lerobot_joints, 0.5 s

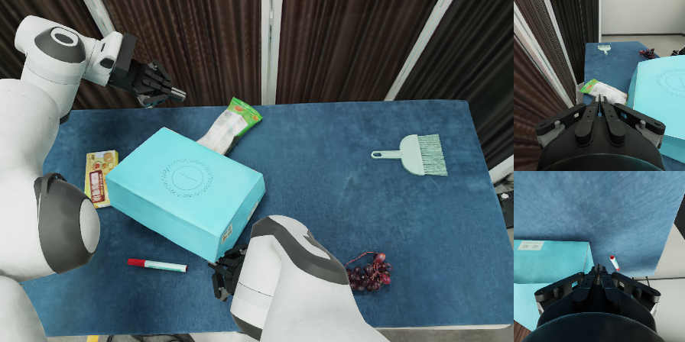R joints 57 10 -13 -149 146 148 -28, 339 102 73, 33 68 -65, -91 42 -2, 1. L joints 9 53 7 -68 -58 94 80, 721 228 146, -2 -82 -57, -100 2 1, 1. Camera 220 -9 893, 38 4 -92, 6 -100 -2
{"right_j1.pos": 56.6, "right_j2.pos": 10.4, "right_j3.pos": -13.2, "right_j4.pos": -149.1, "right_j5.pos": 145.7, "right_j6.pos": 148.1, "right_j7.pos": -28.3, "right_grip.pos": 2, "left_j1.pos": 9.3, "left_j2.pos": 53.0, "left_j3.pos": 7.2, "left_j4.pos": -68.1, "left_j5.pos": -58.1, "left_j6.pos": 93.9, "left_j7.pos": 79.6, "left_grip.pos": 1}

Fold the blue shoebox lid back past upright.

{"right_j1.pos": 57.0, "right_j2.pos": -10.9, "right_j3.pos": -14.1, "right_j4.pos": -151.2, "right_j5.pos": 116.7, "right_j6.pos": 163.2, "right_j7.pos": 0.7, "right_grip.pos": 0, "left_j1.pos": 9.2, "left_j2.pos": 52.7, "left_j3.pos": 7.3, "left_j4.pos": -68.5, "left_j5.pos": -58.0, "left_j6.pos": 94.1, "left_j7.pos": 80.0, "left_grip.pos": 0}
